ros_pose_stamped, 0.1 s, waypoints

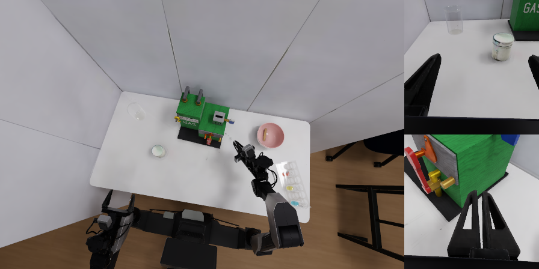R 443 -151 147, 74 60 -30, 64 -77 1, 5. L 124 330 165, 100 -2 -2, -2 -100 -2, 98. Camera 235 -16 952, 27 4 -96, 16 -99 0
right_pose: {position: {x: 0.4428, y: -0.1510, z: 0.1469}, orientation: {x: -0.758, y: -0.275, z: -0.557, w: 0.195}}
right_gripper: {position: 0.0050}
left_pose: {position: {x: 0.1238, y: 0.3302, z: 0.1652}, orientation: {x: -0.712, y: 0.017, z: -0.702, w: 0.001}}
left_gripper: {position: 0.0980}

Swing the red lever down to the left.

right_pose: {position: {x: 0.4236, y: -0.0884, z: 0.1290}, orientation: {x: -0.820, y: -0.176, z: -0.532, w: 0.116}}
right_gripper: {position: 0.0000}
